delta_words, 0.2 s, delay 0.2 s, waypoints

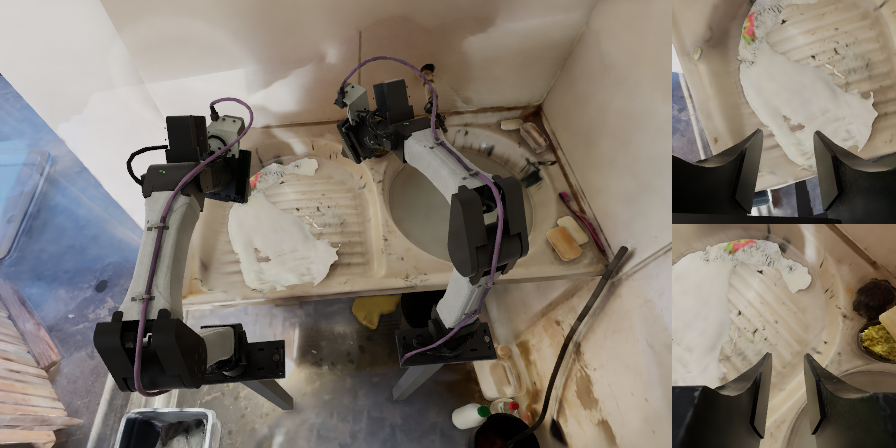R 20 708 620, -62 59 52, 65 0 76, 31. L -220 665 477, 17 73 66, 97 -1 -24, 49. Camera 894, -1 86 50, 100 2 0

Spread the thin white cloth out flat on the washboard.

R right 0 tipaway 0 L left 1 down 3 tipnear 1 open 1
